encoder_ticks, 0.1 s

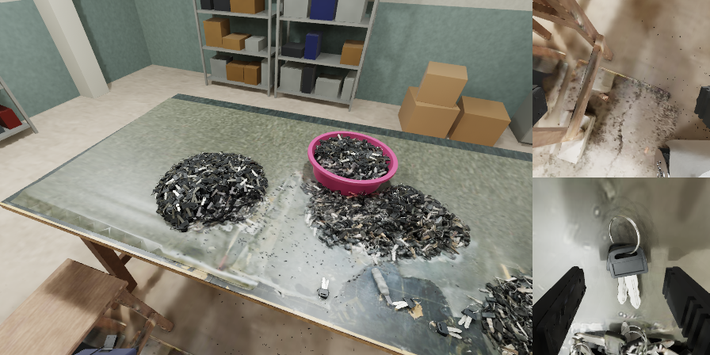R joints 17 18 -30 -39 118 67 68, 414 -929 40, 0 0 -100, -96 27 0, 43. L joints 73 89 -78 -81 9 46 -17, 444 434 -233, 51 1 -86, 2 -100 0, 82. Base. Camera 217 0 670, 75 -1 -66, 0 -100 1
2237,2253,1708,1601,3390,2808,2818,43,2877,3060,1157,1123,2155,2568,1850,82,0,0,2048

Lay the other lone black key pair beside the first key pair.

2219,2259,1712,1607,3401,2798,2813,44,2877,3060,1157,1123,2155,2568,1850,82,0,0,2048
